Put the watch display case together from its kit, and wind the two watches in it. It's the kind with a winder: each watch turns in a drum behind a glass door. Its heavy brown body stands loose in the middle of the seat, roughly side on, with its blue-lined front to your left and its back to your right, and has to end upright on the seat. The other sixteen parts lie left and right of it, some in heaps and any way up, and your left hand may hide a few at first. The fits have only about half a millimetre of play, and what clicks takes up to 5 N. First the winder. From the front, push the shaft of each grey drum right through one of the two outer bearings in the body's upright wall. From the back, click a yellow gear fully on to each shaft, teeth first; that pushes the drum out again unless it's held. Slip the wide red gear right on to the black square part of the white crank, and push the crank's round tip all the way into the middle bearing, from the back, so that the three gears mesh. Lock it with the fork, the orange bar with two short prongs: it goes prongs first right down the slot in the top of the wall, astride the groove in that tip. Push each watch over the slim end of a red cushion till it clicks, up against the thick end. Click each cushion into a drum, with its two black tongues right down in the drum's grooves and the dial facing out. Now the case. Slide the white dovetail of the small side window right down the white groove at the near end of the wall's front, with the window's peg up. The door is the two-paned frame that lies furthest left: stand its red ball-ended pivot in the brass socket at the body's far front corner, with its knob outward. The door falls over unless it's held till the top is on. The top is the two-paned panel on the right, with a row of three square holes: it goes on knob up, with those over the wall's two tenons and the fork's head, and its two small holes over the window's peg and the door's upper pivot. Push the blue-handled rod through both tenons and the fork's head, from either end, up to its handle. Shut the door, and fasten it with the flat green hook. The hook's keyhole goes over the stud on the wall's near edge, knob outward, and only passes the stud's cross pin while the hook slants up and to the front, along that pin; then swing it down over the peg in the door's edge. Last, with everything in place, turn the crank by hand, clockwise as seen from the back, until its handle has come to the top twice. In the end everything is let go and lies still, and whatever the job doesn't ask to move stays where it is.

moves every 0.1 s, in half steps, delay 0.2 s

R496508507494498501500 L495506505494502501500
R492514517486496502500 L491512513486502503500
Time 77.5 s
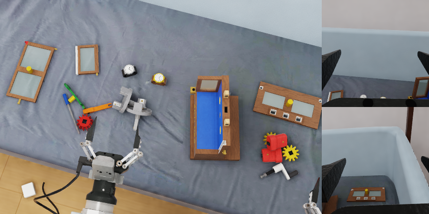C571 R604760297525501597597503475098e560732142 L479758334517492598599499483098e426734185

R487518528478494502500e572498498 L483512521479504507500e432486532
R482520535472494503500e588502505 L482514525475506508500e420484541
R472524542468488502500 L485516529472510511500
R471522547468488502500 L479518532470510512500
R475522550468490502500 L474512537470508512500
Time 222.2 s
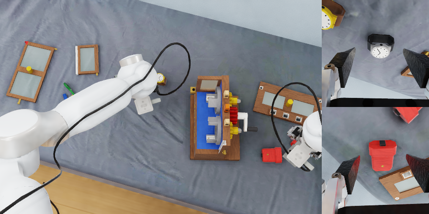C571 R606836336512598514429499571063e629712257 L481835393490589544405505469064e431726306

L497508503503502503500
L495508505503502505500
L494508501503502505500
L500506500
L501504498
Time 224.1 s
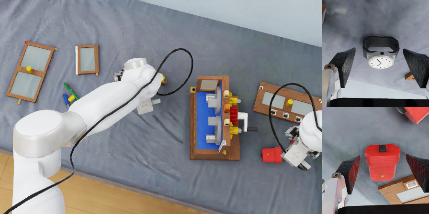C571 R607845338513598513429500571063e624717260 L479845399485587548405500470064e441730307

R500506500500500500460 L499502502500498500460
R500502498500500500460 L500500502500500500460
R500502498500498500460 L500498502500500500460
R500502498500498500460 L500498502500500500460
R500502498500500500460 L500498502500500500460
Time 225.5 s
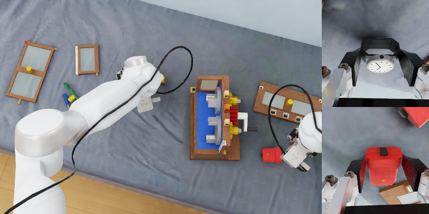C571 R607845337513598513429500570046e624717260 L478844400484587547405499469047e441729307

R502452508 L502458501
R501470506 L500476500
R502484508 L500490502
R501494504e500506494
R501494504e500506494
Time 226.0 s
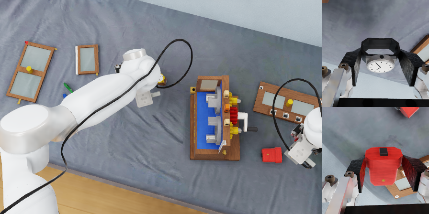C571 R607836337513598513429500570046e628712258 L478834400484587547405500469047e436726308

hold
hold
hold
hold
hold
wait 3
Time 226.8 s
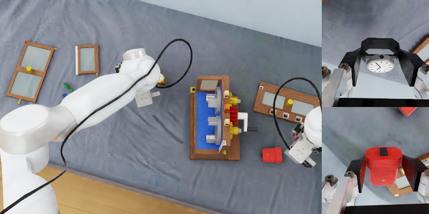C571 R607835337513598513429500571046e629712257 L478834400484587547405500469047e435725308

hold
R489486507503498505490 L505492497500502494490
R477472516504498509490 L511486493500502485490
R466454529508498515490 L512480489499502480490
R460444537508496516490 L513478486498504478490
R469452531508496515490 L510480489499504482490
R467452533508498515490 L510480489499502482490
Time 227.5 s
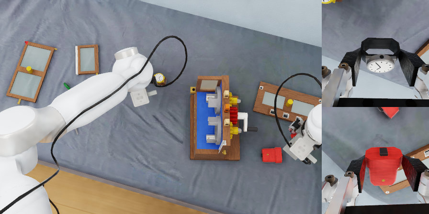C571 R602829340505599516428493569046e630711256 L481831399495588548405511471047e429724306

R463450532508498516490 L515478486500502477490
R458442539511496518490 L513474486500504475490
R457442536511496518490 L511476485498504476490
R456442536509496518490 L511474487498504476490
R455442534509496518490 L513474486500504477490
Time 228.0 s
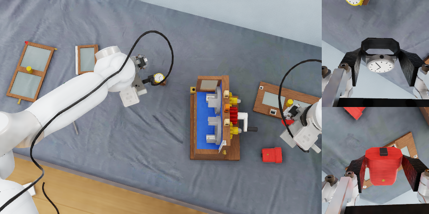C571 R593817348491597523428478566046e632707255 L485824397515587547408530474047e418721302

R453444535511496518490e502504493 L511476487500502477490
R450446531511496520490e502508491 L514478484498504476490
R445450528510496522490 L513476486498504476490
R445454526510496522490 L511476487500502477490
R445454526510496522490 L511476487500502477490
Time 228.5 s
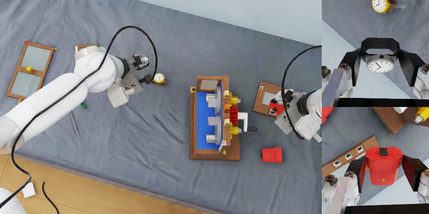C571 R579802356472591530431459560046e633707254 L490816394537581546417551477047e409719297

R442456523510496522490 L513478484498504476490
R439458522512496524490 L511476487498504476490
R435460519512496524490 L509476487498502476490
R438464516510496522490 L507478488498502478490
R436466516510494524490 L509478487500504477490
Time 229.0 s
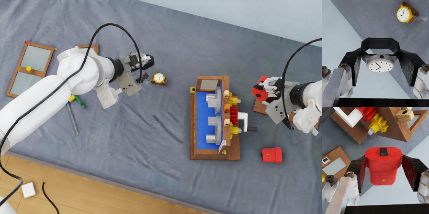C571 R565791362454581537439441553046e633708253 L495808391556570544430569480047e404717293

R430466516511494526490 L512478489500504475490
R439474513508496523490 L508482490498502478490
R437474512510496522490 L508480490498502478490
R433474511510496524490 L511476487498502476490
R437480506510494522490 L510480489498502478490
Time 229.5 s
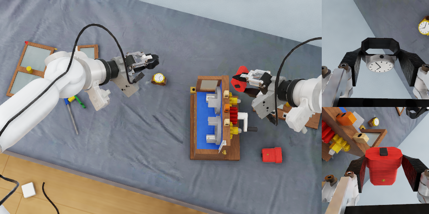C571 R551784365438567541449427545046e631711254 L499802389570557542445581482047e402718290

R435484504510494522490 L510480489498504478490
R429484506510496524490 L512478489497504474490
R435490502508496523490 L512482489498502478490
R435496496508494523490 L512484489498502478490
R431496497510496524490 L517476485497504474490
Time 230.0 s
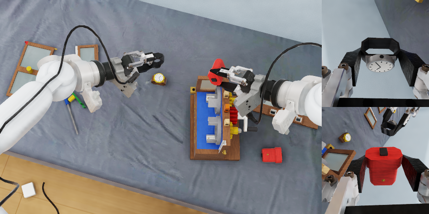C571 R535778367425549543464414535046e627717255 L503794386583540539464592483047e402719289

R433500494508496523490 L514482488498502478490
R432504491508496523490 L514482488498502478490
R436504491510496522490 L515482488498504478490
R437508489507496521490e467522517 L512486491499504480490e513504511
R464508495503498512490e484502518 L505496495499500490490e505494513
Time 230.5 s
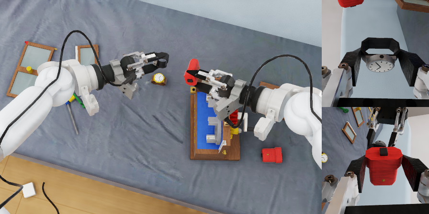C571 R519777365415530543480405526046e621725256 L507786383591521536484597483047e404722288

R472510495502498508490 L505500495499502494490
R473502499504498509490 L509492494499502490490
R467506494504496509490 L507492496499502490490
R471508493502498508490 L506496492498502492490
R479506497502500508490e489496515 L503500495e503492512
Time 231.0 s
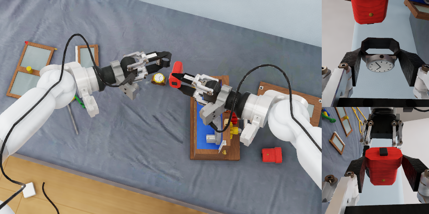C571 R510777364411518542490403521046e616729259 L509783382593510534495599483047e406723290

R481504497501498506490e492492517 L505500495499500496490e503490514
R483506496501498504490 L505500495501502496490
R484500500503498505490 L503498497500502494490
R483502496 L503500497
R487504497501500504490e493492514 L503502497500500498490e503490512
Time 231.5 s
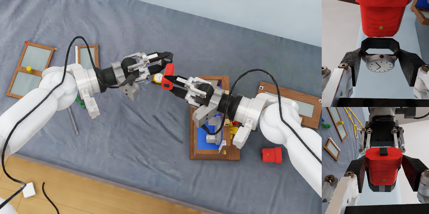C571 R505778363410512541495402519046e613729261 L510781381594505533501599483047e407722292

R491502498e497490513 L503502497e503490512
R496504499 L501504498
hold
L500504498
L500504498
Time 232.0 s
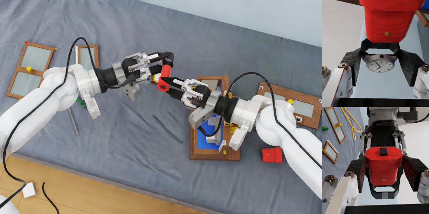C571 R503778363409510541497402518046e611729263 L510780381594503533503599483047e408721293

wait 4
L500500494
L499500488498502499490
L498502484
L498502486
L499500490e496488507
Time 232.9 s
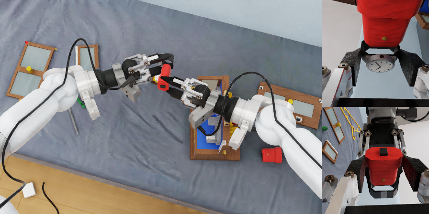C571 R503778363409510541497402518046e611729263 L510780379594503533503598482047e407721293

L501500496e498488509
hold
hold
hold
hold
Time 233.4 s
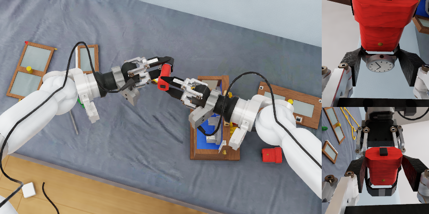C571 R503778363409510541497402518046e611729263 L510781378595503532503598482047e406720293

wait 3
L500498498502502501506
hold
L498498499
L497500495
L498498492e496484509
L500500492e497482511
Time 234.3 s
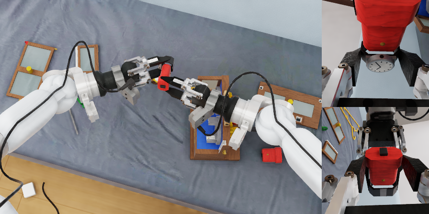C571 R503778363409510541497402518046e611729263 L510780378595503532502599483047e406719294

L500500492
L498498492
L498498490
L497498488
L499500488
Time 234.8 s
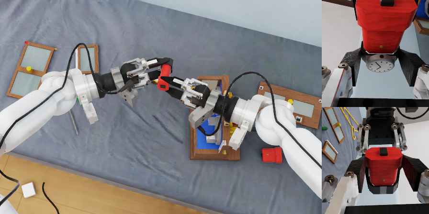C571 R503778363409510541497402518046e611729263 L509780377595503532502599483047e405717295

L500500492
L501500496e500492506
Le501492506
hold
hold
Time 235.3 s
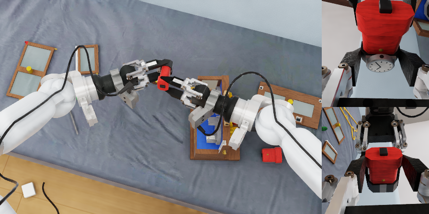C571 R503778363409510541498402518046e611729263 L509780375595503532502598483047e404716295

hold
hold
L498500492
L497498486
L495496481
L497496478
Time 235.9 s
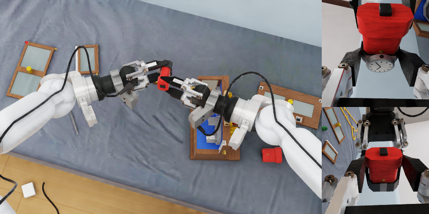C571 R503778363409510541498402518046e611729263 L509780374595504532502599483047e404715294

L497498478
L497498478
L498498482e492486502
L498498486e495486505
L499498488
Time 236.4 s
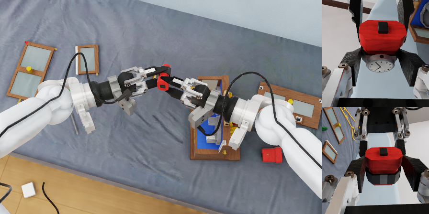C571 R503778363409510541498402518046e611729263 L508779369595503532502599483047e401713292

L498498490
L498498490
L497498488
L498498484
R503504503 L499498482
